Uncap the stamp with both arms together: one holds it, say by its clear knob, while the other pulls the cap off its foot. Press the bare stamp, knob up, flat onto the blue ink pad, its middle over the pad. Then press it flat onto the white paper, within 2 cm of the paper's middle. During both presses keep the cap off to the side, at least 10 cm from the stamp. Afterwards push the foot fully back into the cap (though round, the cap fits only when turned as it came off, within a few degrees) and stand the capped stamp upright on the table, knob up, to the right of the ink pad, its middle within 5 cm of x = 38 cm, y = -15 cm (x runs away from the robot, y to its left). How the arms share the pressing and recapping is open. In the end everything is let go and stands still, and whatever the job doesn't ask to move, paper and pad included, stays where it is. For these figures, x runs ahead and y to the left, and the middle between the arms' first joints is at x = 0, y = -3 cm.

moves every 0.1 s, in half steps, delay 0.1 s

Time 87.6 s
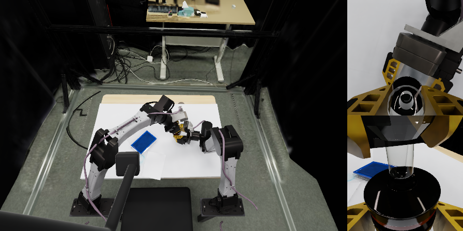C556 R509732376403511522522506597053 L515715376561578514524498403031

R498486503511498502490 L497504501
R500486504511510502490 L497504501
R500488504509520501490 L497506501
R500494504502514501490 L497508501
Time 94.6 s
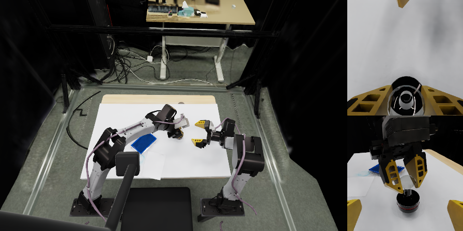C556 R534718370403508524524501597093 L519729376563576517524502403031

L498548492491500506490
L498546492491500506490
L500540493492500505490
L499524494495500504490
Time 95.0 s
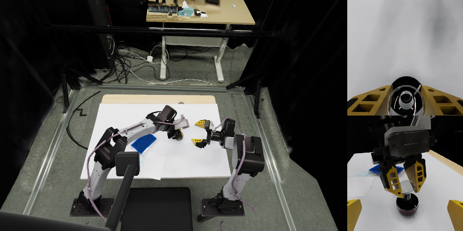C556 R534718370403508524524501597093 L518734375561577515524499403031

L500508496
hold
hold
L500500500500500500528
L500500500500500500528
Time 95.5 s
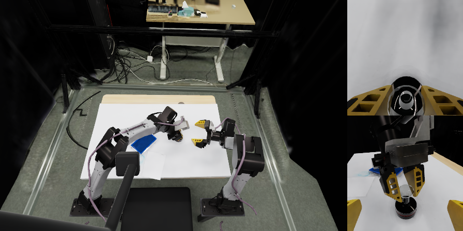C556 R534718370403508524524501597093 L518735375561578514524499403035

L500500500500500500523
hold
hold
hold
L491492499500500500537
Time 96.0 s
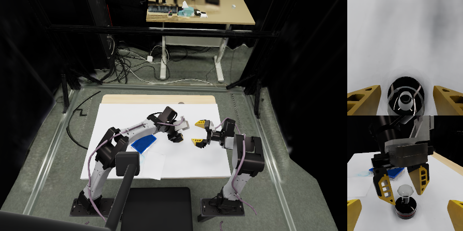C556 R534718370403508524524501597093 L519735375561578514524499403057

L485482498500500500537
L462456492500500500518
L444422491
L436384492506500494500
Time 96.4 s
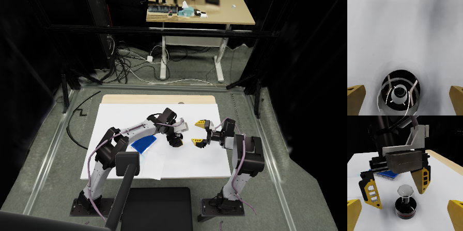C556 R534718370403508524524501597093 L514737371557582509524494403094

L434358503512500489500
L449376505513502487500
L463410502511504490500
L477448499507506493500
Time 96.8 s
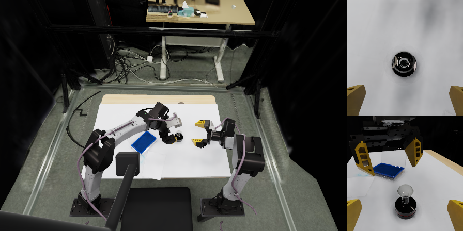C556 R534718370403508524524501597093 L506721371559580514526498403094

L484466499504504493500
L489466502504504493500
L491462504505502492500
L492460505507502493500
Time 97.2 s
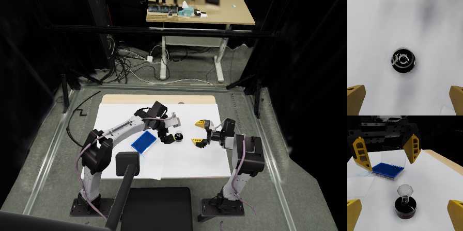C556 R534718370403508524524501597093 L505722370558580512525497403094

L492460505507502493500
L494464506507502493500
L496476502503502495500
L500492500
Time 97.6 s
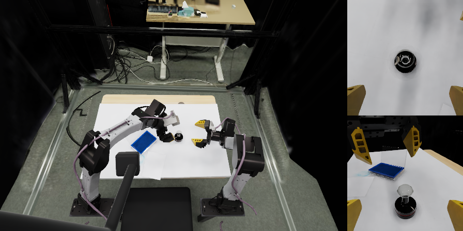C556 R534718370403508524524501597093 L504717371561578514524499403094

hold
hold
hold
hold
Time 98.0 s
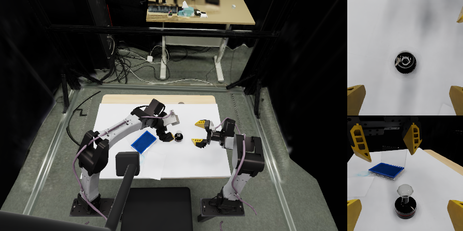C556 R534718370403508524524501597093 L504716371561578514524499403094

hold
hold
hold
hold
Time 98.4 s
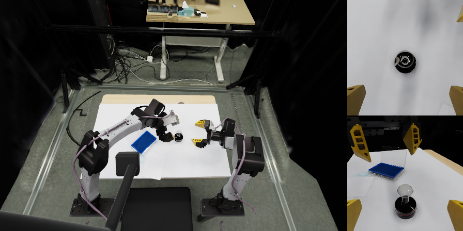C556 R534718370403508524524501597093 L504717371561578514524498403094

hold
hold
hold
hold
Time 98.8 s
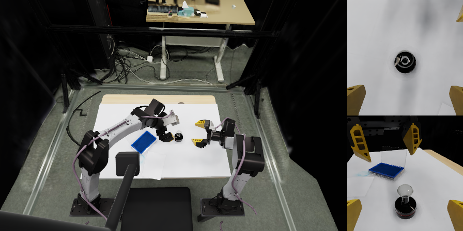C556 R534718370403508524524501597093 L504717371561578514524498403094

hold
hold
hold
hold
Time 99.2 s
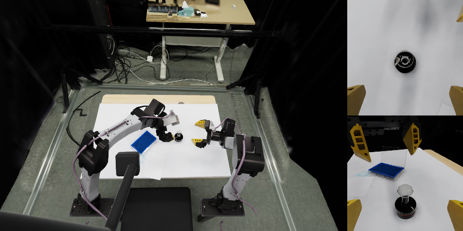C556 R534718370403508524524501597093 L504717371561578514524498403094

done
